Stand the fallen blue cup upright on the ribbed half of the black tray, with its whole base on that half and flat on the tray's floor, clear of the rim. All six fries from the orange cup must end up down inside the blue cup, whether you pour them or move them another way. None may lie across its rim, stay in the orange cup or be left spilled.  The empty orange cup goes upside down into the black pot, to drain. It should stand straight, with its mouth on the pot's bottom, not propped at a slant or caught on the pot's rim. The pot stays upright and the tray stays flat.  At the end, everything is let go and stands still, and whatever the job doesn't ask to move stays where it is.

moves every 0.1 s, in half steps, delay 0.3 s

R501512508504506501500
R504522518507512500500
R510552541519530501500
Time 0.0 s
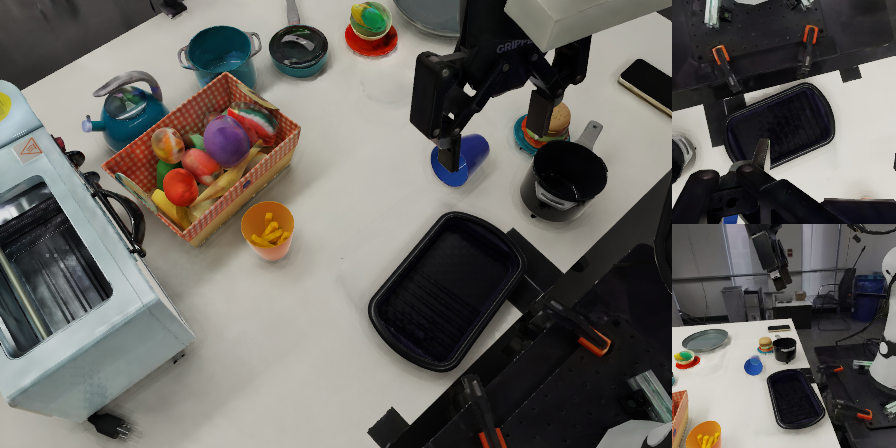C563 R534598314510594468410495456088e599507244

R517576562526544501500
R525596575534556500500
R532606579537560500500
R534612583540562496500
R533612585538564495500
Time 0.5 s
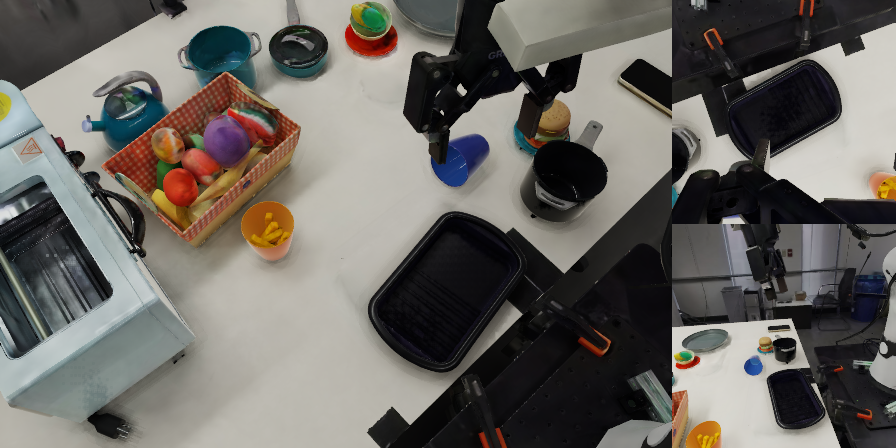C563 R534607322503597478404496472088e598507244

R530614585537564492500
R527616589539564491500
R528620591538562488500
R525622592537562487500
R522622592535562486500
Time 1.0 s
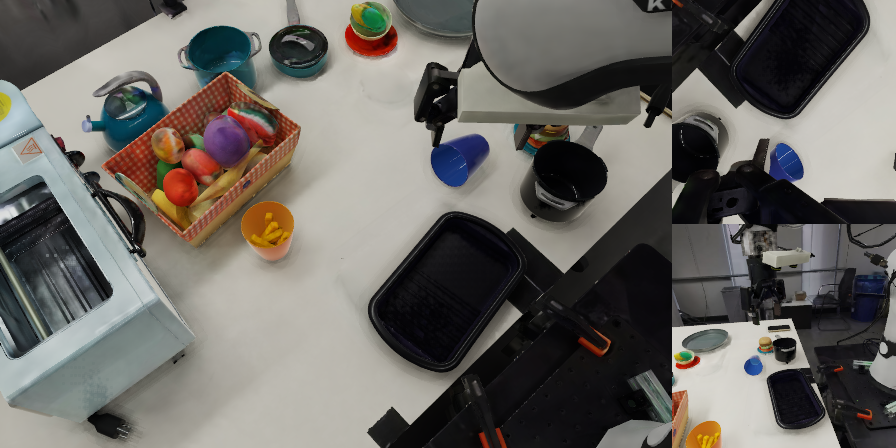C563 R539628339500600503401500511088e593507248

R513592568523546489500
R508588567520544492500
R502562558516532494500
R505570572520538492500
R501558560515530493500
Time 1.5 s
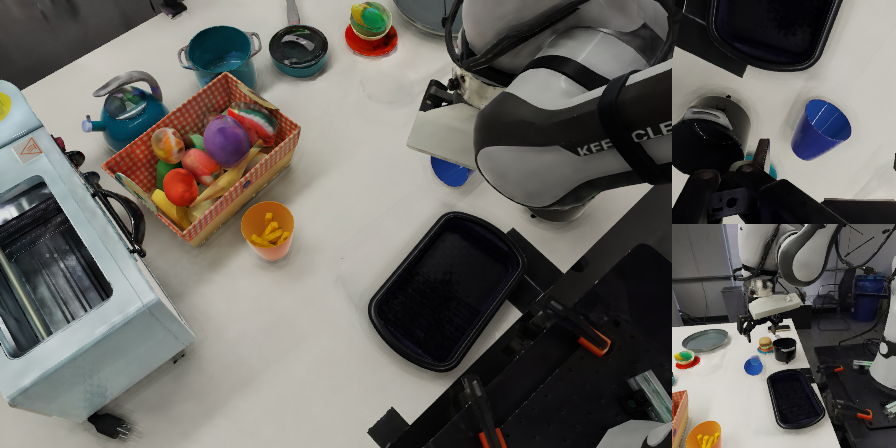C563 R545648352513597521410502544088e583508264

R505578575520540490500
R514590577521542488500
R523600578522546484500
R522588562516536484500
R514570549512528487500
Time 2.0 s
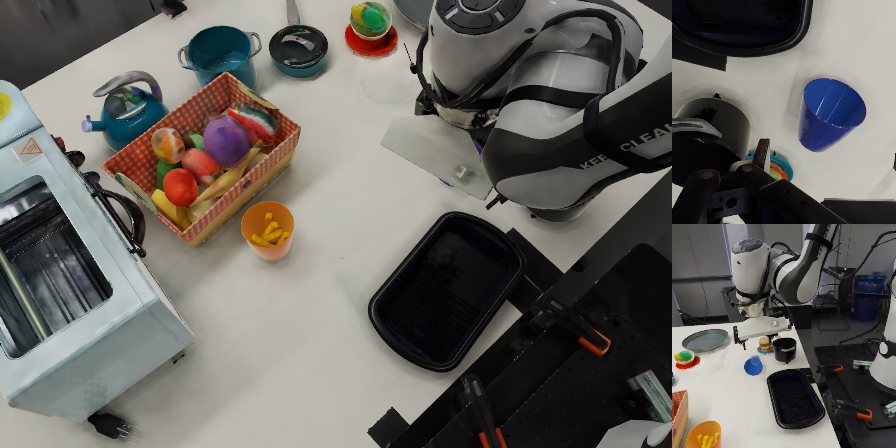C563 R546658361522594528420501560088e578513279

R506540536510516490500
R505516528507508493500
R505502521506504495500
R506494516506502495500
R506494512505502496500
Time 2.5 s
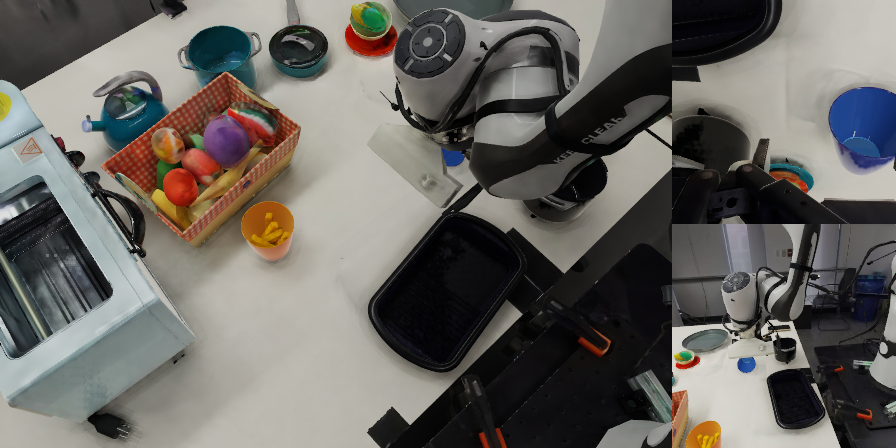C563 R549672368533590529433501574088e572521294

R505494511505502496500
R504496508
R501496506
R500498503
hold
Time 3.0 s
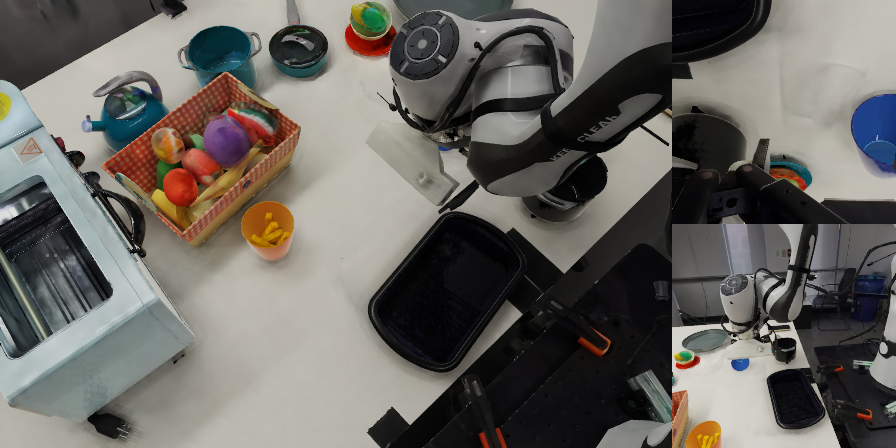C563 R550671370534589530434500575088e571522295

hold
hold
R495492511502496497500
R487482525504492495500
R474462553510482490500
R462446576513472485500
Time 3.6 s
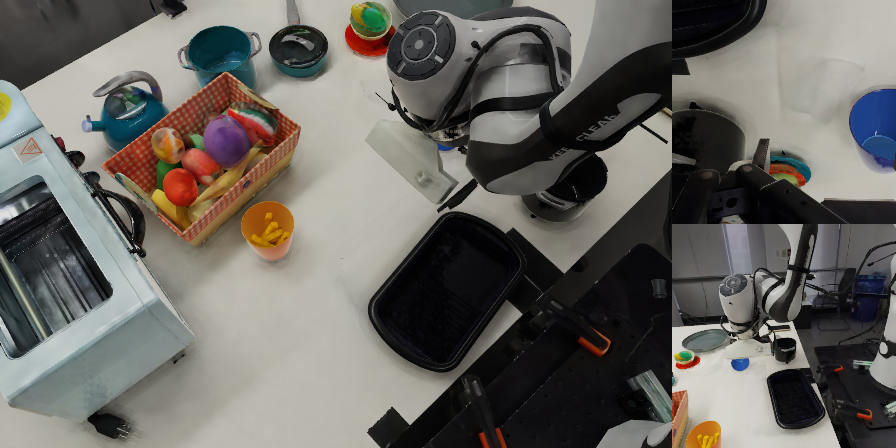C563 R550671370535588531434500575088e571522295

R463450582516468482500
R468460578516466482500
R484498560511474485500
R497530545504482491500
R508558533501492496500
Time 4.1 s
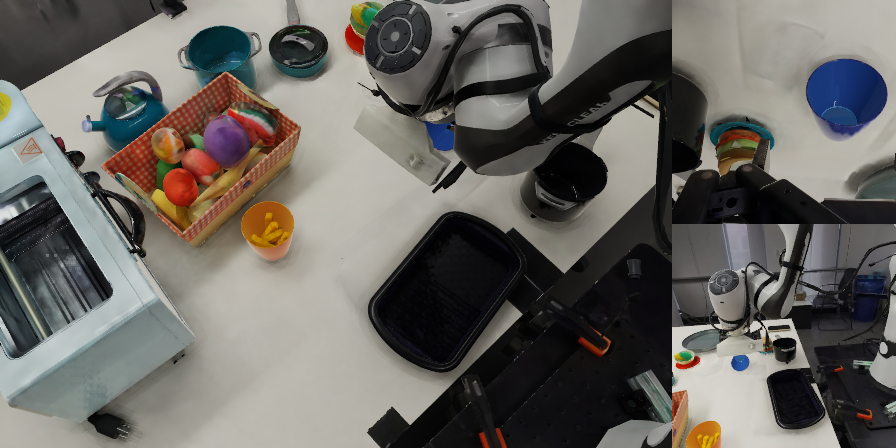C563 R545663381537583543426498567088e569522294

R510574527
R507582525
R504584522
R497562518
R498556516
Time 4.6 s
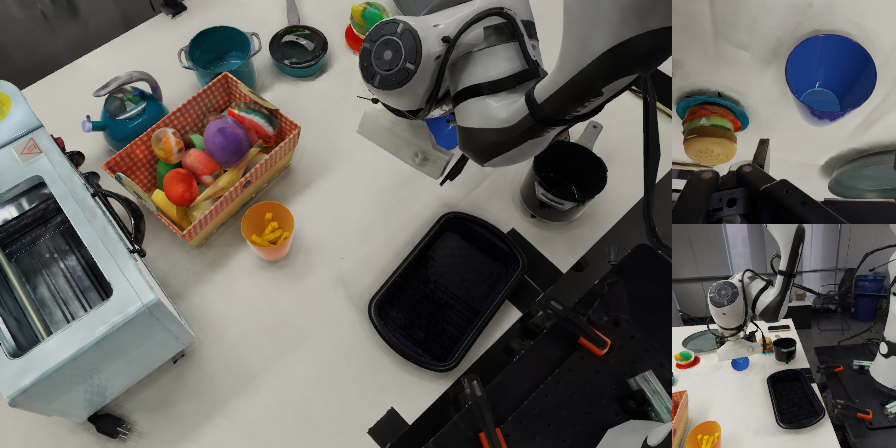C563 R546669389538578550420501560088e566527299

R497548515
R498546513
R496538509
R494536508
R494532505
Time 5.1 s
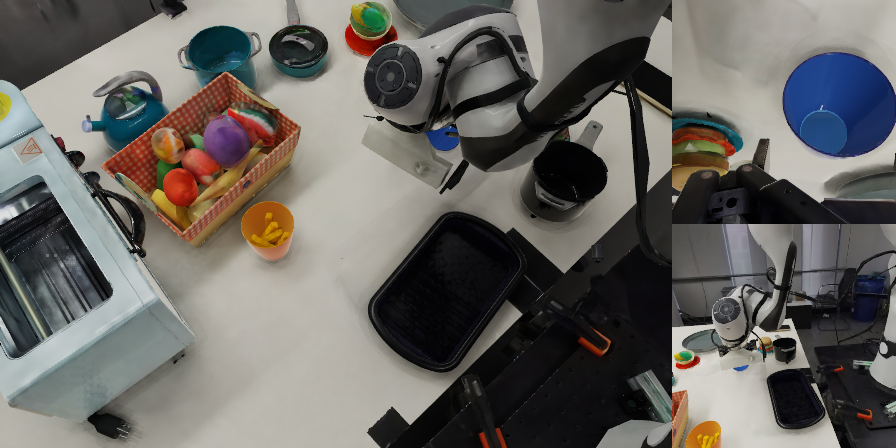C563 R548678392538578550420501560088e563534306

R494530505496498505500
R495530504496498505500
R495526504496498505500
R495526504496498505500
R496524502496498505500
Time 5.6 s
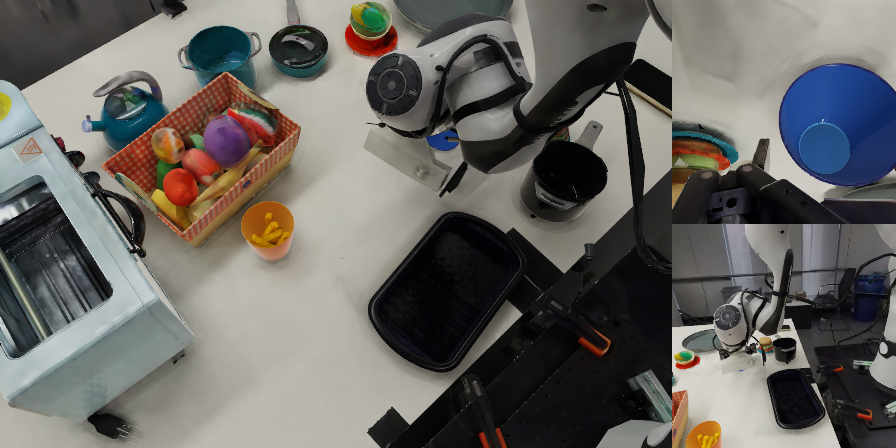C563 R549682393538578550420501560088e562537308

R494520501496498505500
R494516498496498505500
R492512497498498506500
R492510497498498506500
R492508497496498505500
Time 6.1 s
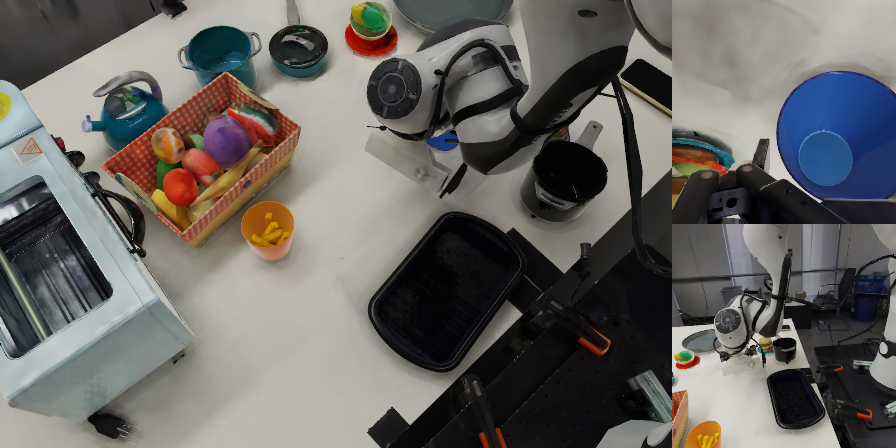C563 R549685394539578550420501560088e562539310

R494508495496498505500
R494508495
R497506498
R498504499
hold
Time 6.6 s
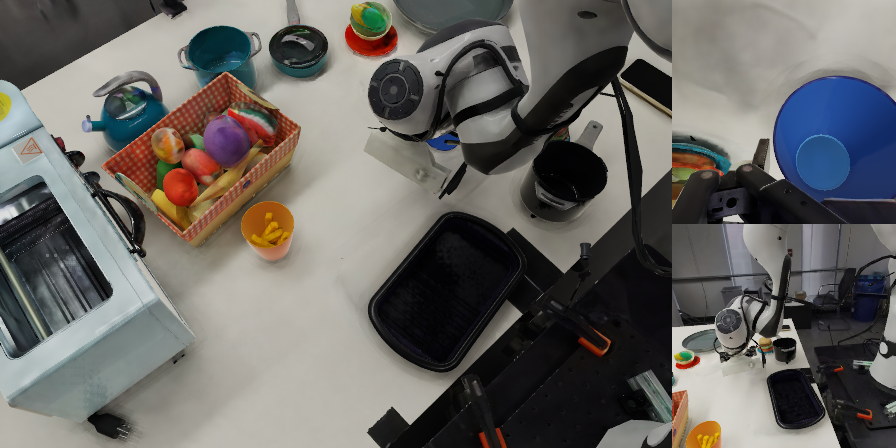C563 R549686394537579550420500559088e561539310

hold
hold
hold
R501500498500500500460
R501500498500500500460
R501500498500500500460
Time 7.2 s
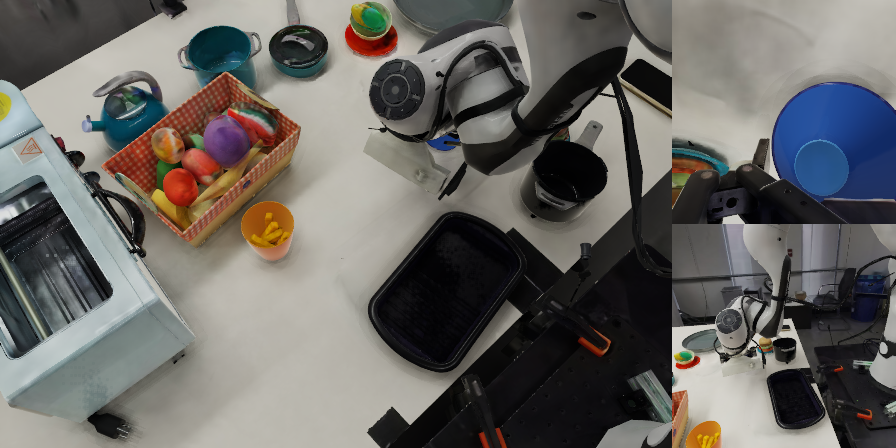C563 R548687394536579549419500559088e561540310

R501500498500500500460
R501500498500500500460
R501500498500500500460
hold
hold
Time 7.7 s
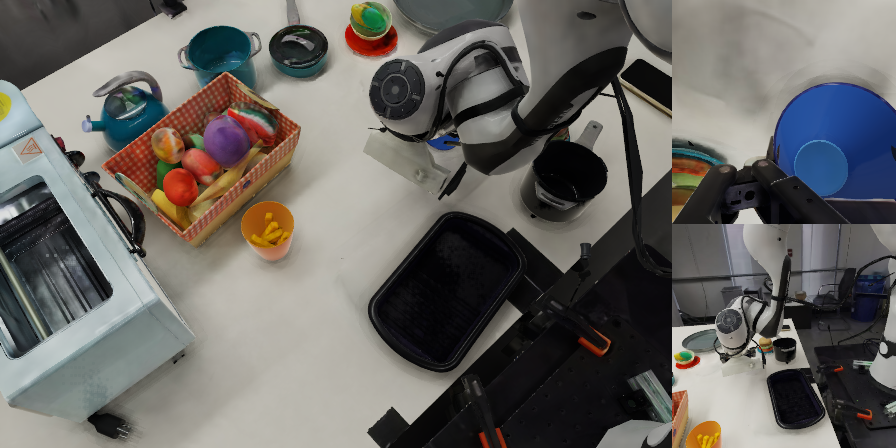C563 R548687394536579549419500559074e562539310

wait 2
R501486498496502502490
R501474498492502504490
R499444484485504511490
R495414472476506517490
R489394436469506522490
R486386403468506524490
R483398360467506525490
R481412328464506526490
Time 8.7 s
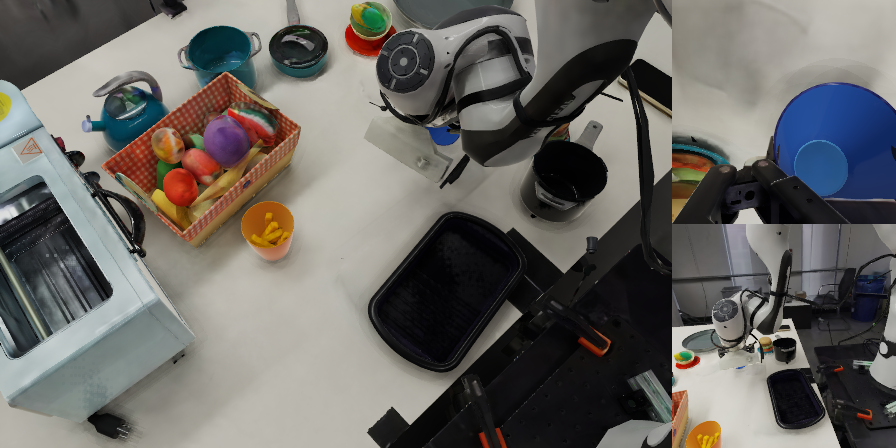C563 R547681393532586541421500562074e566534307

R479430310463506528490
R482442305462506529490
R485452309461506531490
R488460314459506532490
R491470321460506535490
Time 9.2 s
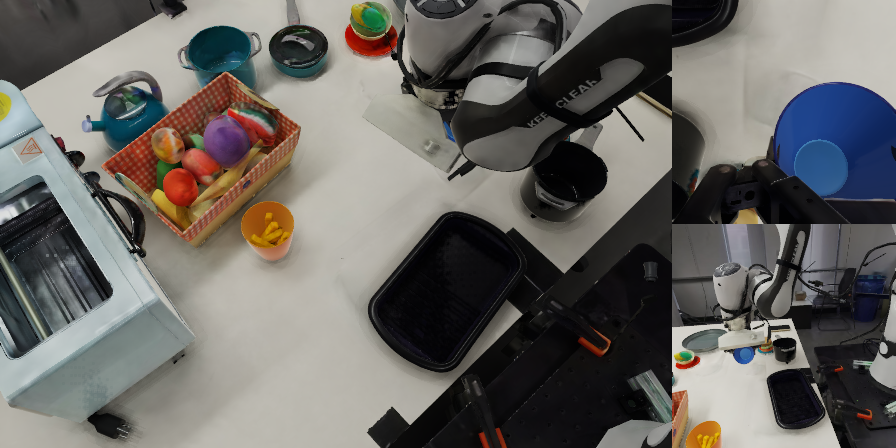C563 R541669372517596522424499566074e576521296

R490478325458508538490
R489490327455508542490
R487498326453508545490
R483506325451508548490
R477510330448510551490
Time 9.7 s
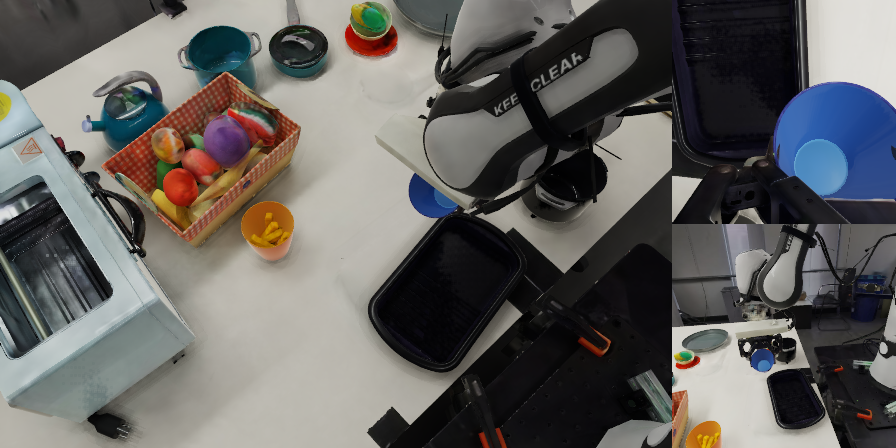C563 R536665339492599492429500571074e580513281

R478526363453510548490
R475542394457508546490
R478558435466508537490
R478570462473506530490
R477560484481506523490
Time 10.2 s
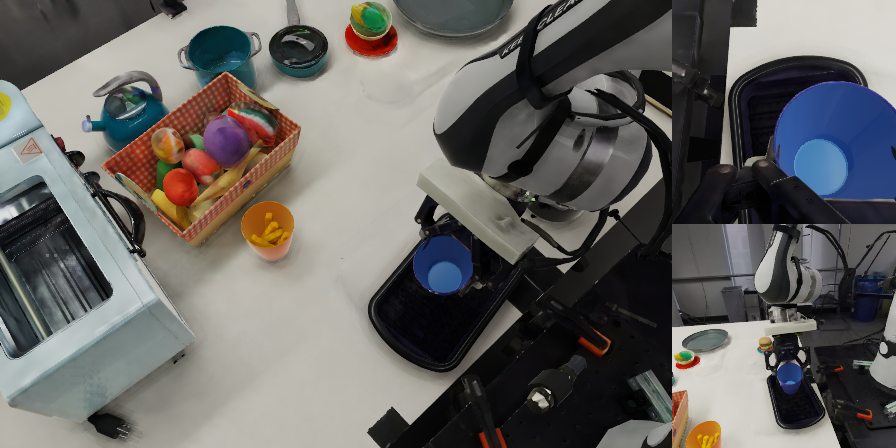C563 R534670311465587466433502575074e581513281

R474548499488506516490
R475532504495504511490
R477520505497504508490
R480508503498504506490
R485500504498504506490
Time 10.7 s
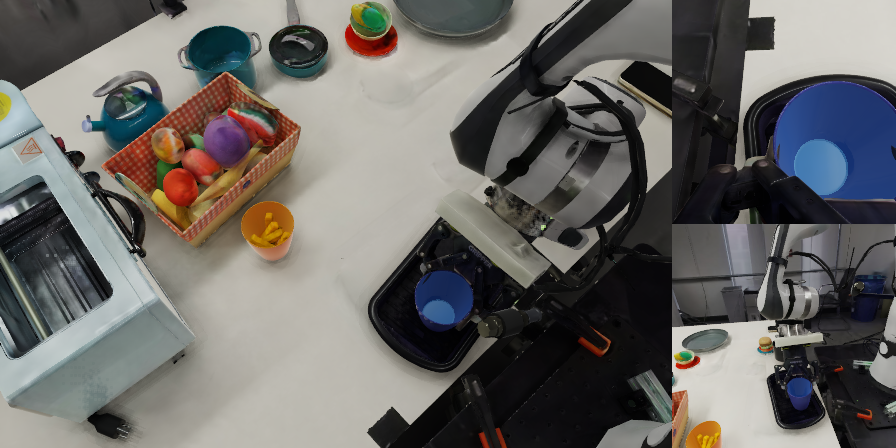C563 R534680306456579457434504575074e584519295

R486496502499504504490
R488496503
R489496502
R489496502
R490496500
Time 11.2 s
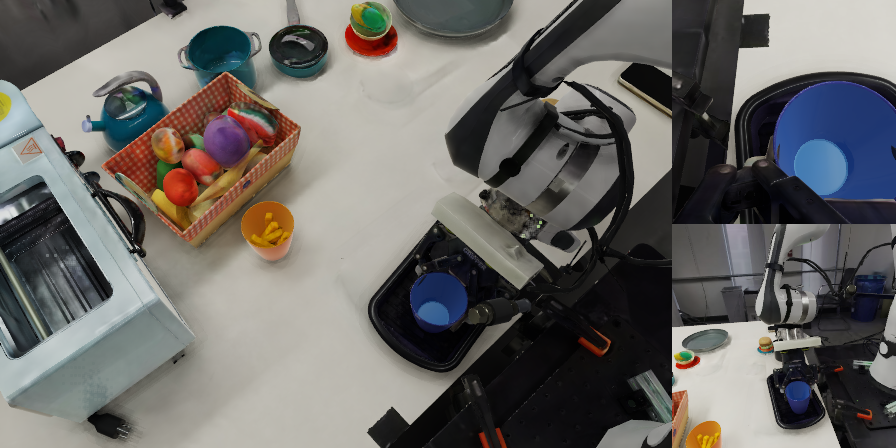C563 R533682306455578457434503575074e584522299

R491496499
R492496497
R494496495
R497498498
hold
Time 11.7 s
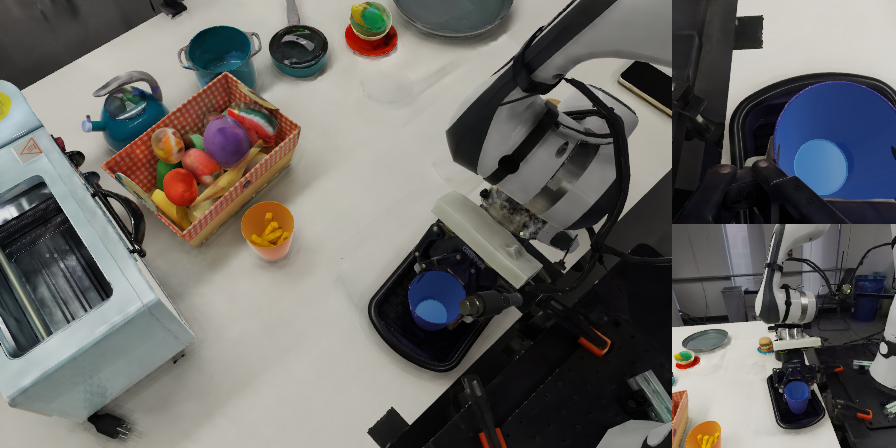C563 R532682307453578458436502577074e584522299

hold
hold
hold
hold
hold
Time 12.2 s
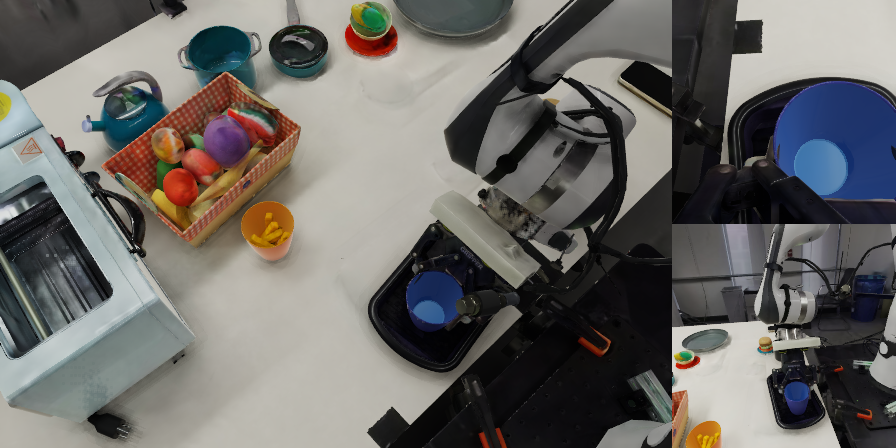C563 R531681306452577458436502576074e584522299

R501500498500498500514
R501500498500500500514
R501500498500500500514
R500500500500500500508
hold
hold
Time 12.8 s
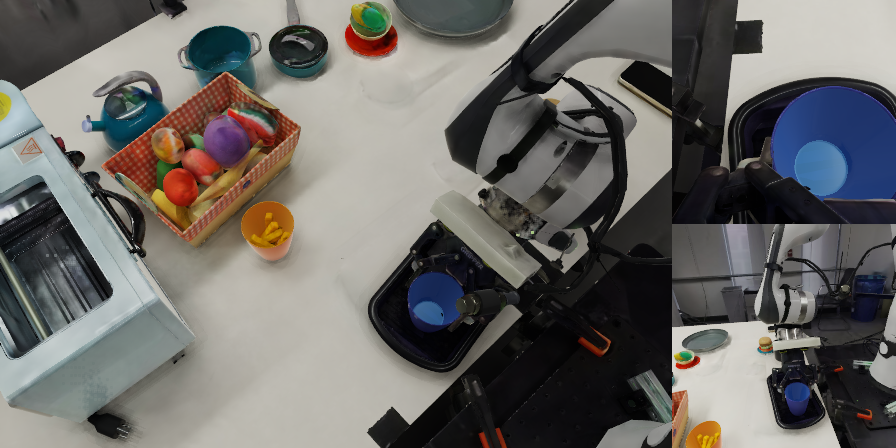C563 R531681306452577458436502576084e584522299

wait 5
R505492504
R510484507
R523454519499502502500
R537426531498504503500
R532398545495512506500
R525380555494520508500
R481400568490526510500
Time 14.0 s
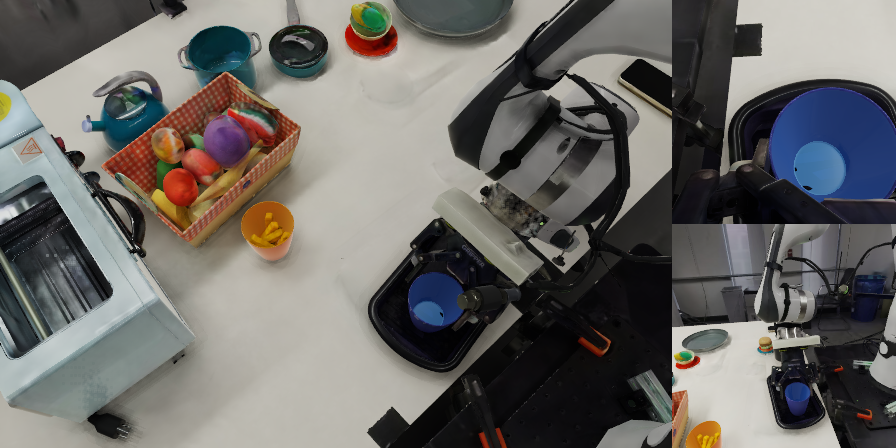C563 R532680307451576457436502577088e584521297

R442428577489528512500
R399458585488528513500
R373482591487528515500
R358496595485526514500
R348506598485524514500
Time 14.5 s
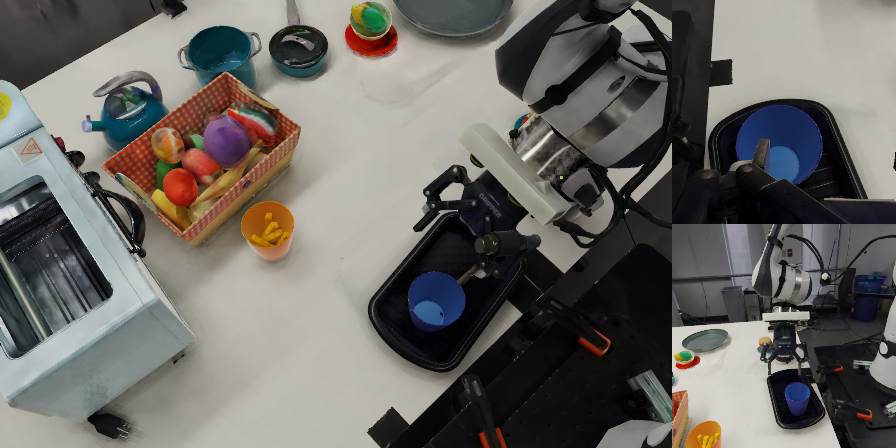C563 R529663319439569461445499584088e586515288

R351520595486522512500
R355532593487522511500
R379556566489524509500
R398574542490524510500
R430576519490522507500
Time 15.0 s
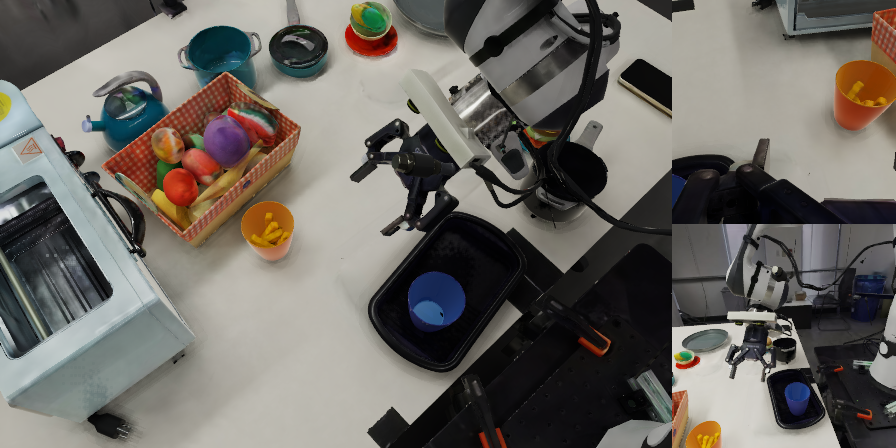C563 R503660337427560467458497591088e583523299

R453568508493516507500
R473546507496512505500
R483526510499508502500
R489512509
R491504509
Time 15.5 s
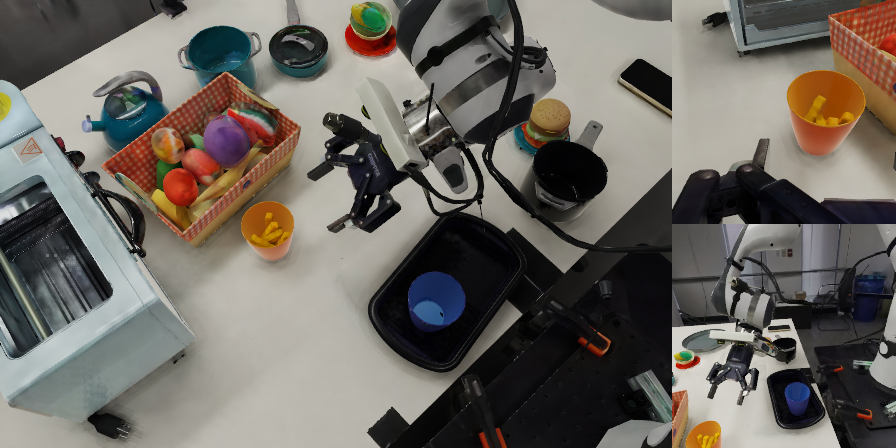C563 R490669341420554472467500594088e580533311

R494502505
R495504504
R496504502
hold
hold
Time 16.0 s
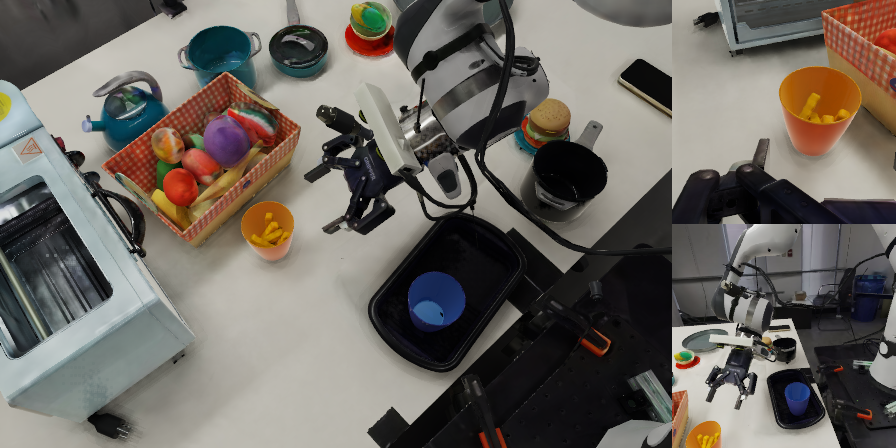C563 R489671342419553473468500595088e580536313

hold
hold
hold
hold
hold
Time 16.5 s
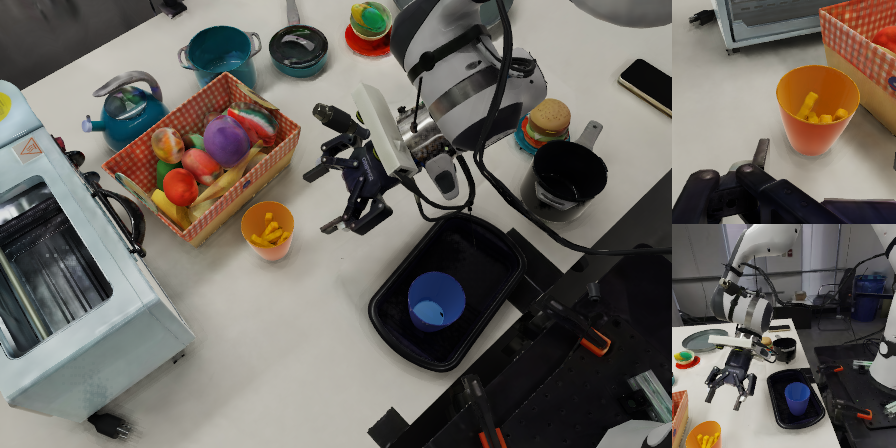C563 R488671342419553474469500595088e580536313

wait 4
R495504496
R486508495
R468520487
R451532482
R438542477
R432548478
R434550482
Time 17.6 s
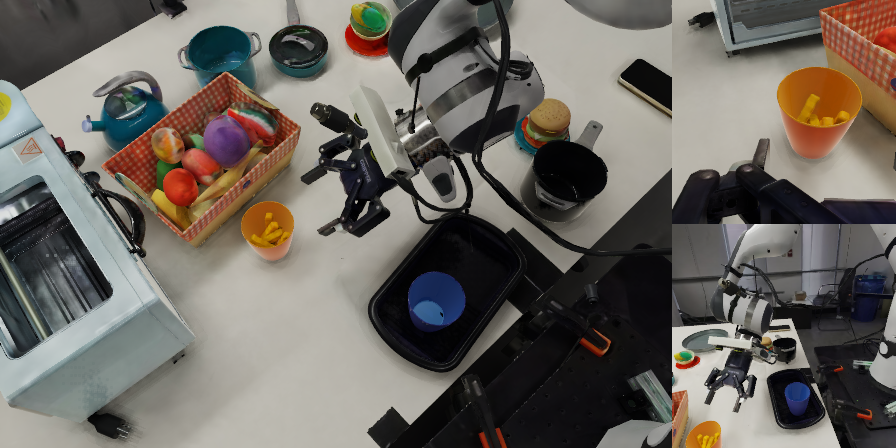C563 R487672341419553474470501595088e579537314

R439550486
R448544490
R455540495
R467532498
R476524500
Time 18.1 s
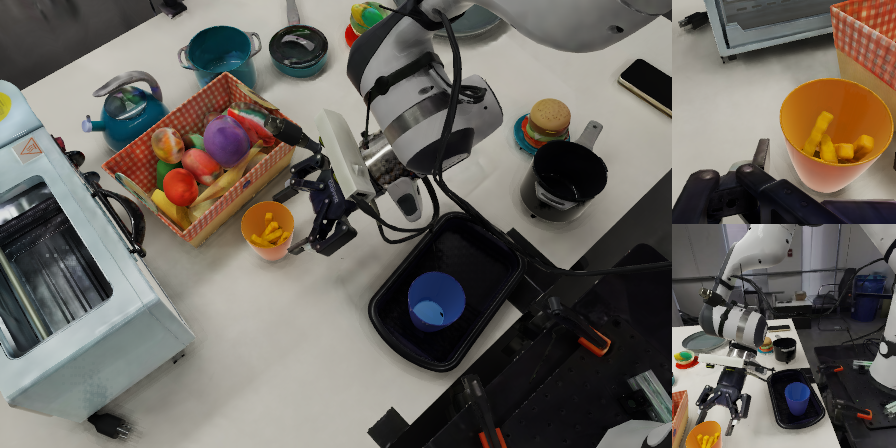C563 R475679336420553473470502595088e574543318

R484516501
R490512503
R495508504
R496508502504498501500
R497508500504498501460
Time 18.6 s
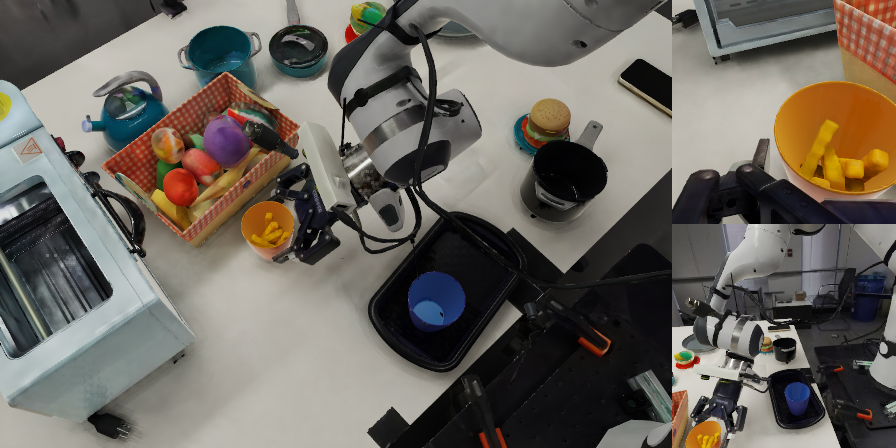C563 R470683335419553473470503595088e571548320

R498508499504498501460
R498508499504498501460
R500506500503498500460
R500506500503498500460
R503506500501500498460
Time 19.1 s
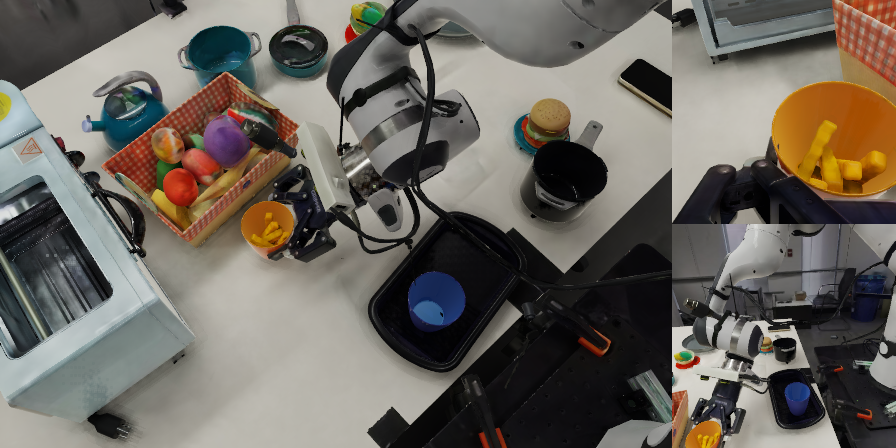C563 R470683335419553474470501595073e570548320

R504506501501500498460
R504506501
R504506501
R504506501
R504506501
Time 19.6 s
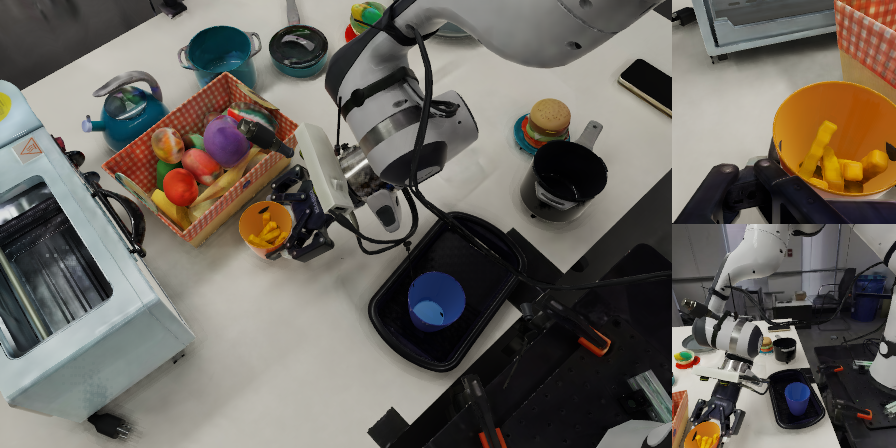C563 R469683335419553474469500595072e570547319

R504492501501500496490
R504478501502498494490
R520446497501498486490
R532414493502496477490
R567388479500492466490
R597370464500490456490
R638374449500488446490
R670382438502488440490
R692398429502490440490
R700410420500490441490
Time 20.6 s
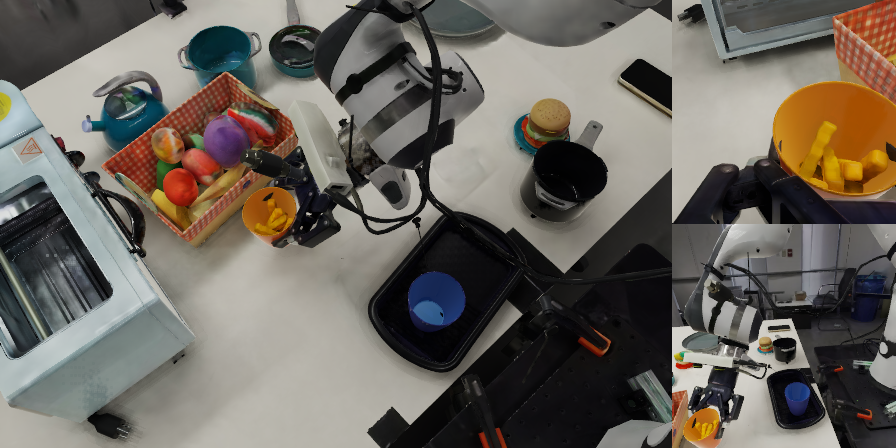C563 R475673336428564473466503594072e570536310

R706426416499492443490
R707436415498492444490
R706450416497494449490
R707460417499496453490
R700476420500496456490
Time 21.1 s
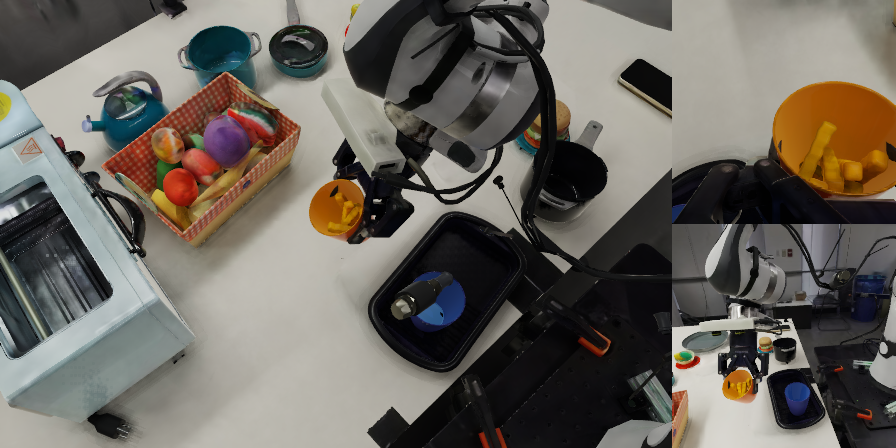C563 R504659329455584471461511591072e574515284

R696488422500496458490
R673506427501498461490
R653518435500498463490
R615536447500498466490
R586550459502498467490
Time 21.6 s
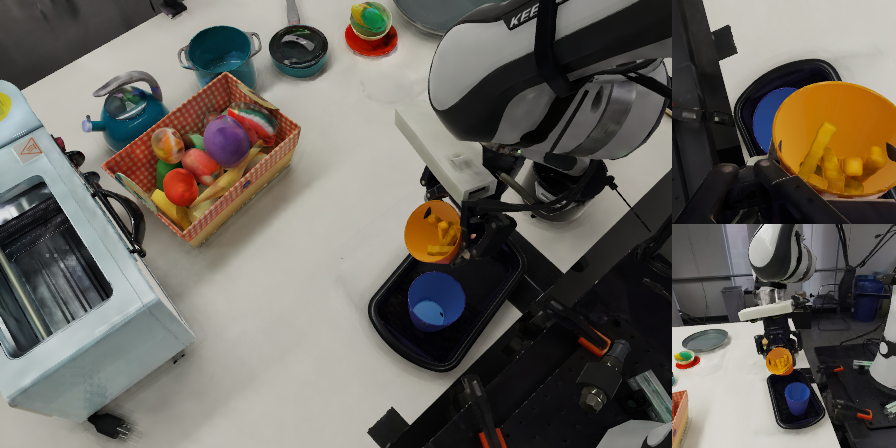C563 R535655319479593470460520590072e581508264

R553558471502500470490
R529564477500500473490
R516554482498500479490
R511544485497500483490
R510526490498502489490
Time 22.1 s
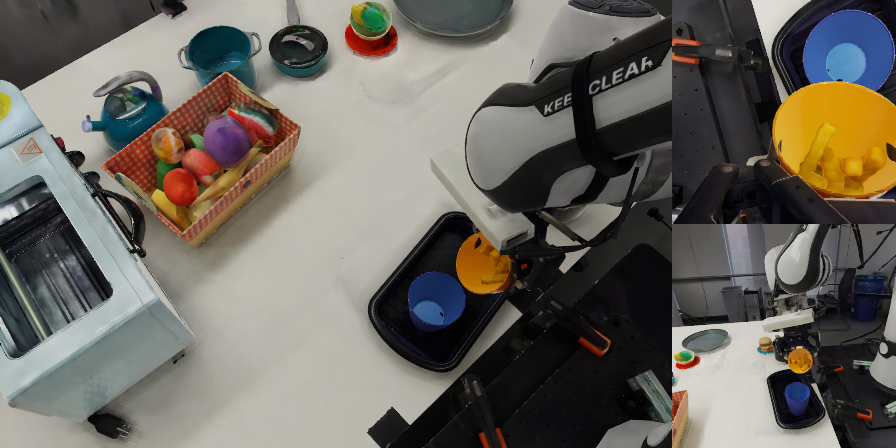C563 R551663312497596472462525589072e582508263

R511512495499502492490
R511504495499502492490
R512500497499502492490
R514498495500502493490
R514498495499502494490
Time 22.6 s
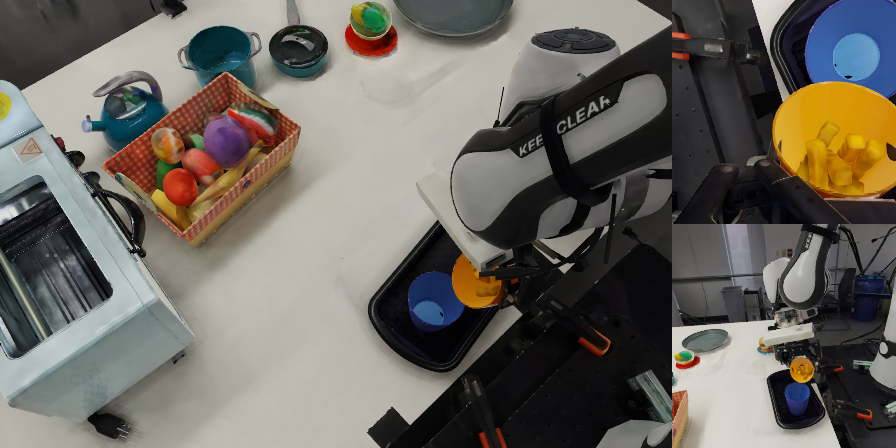C563 R550669311501596472462527589072e580509270

R512498494
R512498494
R510498493
R507498493
R505498494
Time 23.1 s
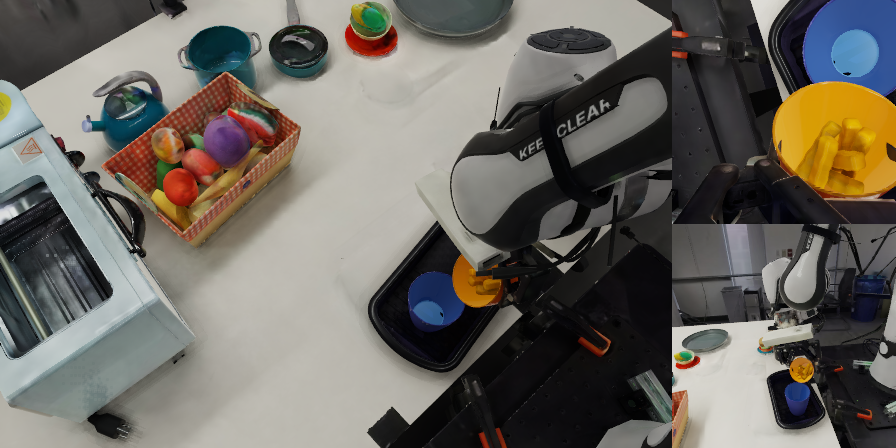C563 R551669311502596472464527589072e580509270

R502498497
hold
hold
hold
hold
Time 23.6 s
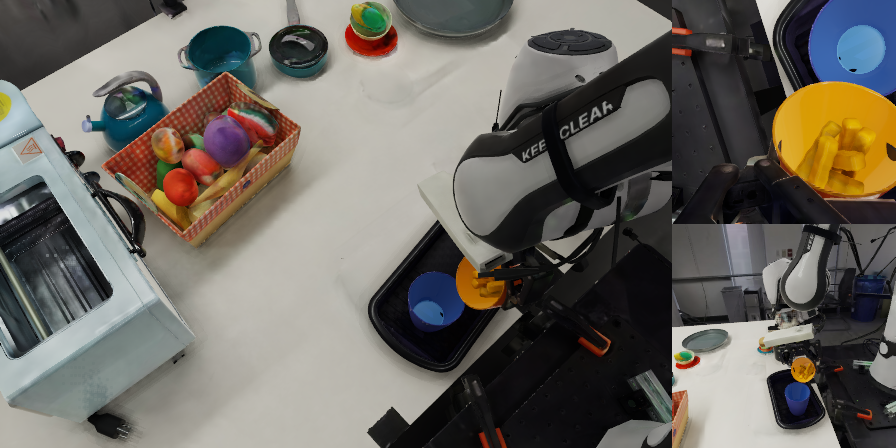C563 R552669310503596471464528589072e580509270

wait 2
R500496500500500493490
R500494497502500487490
R497490498504502474490
R491486499506502460490
R484482501508502451490
R478480504511502447490
R472482505510502445490
R469488502510502445490
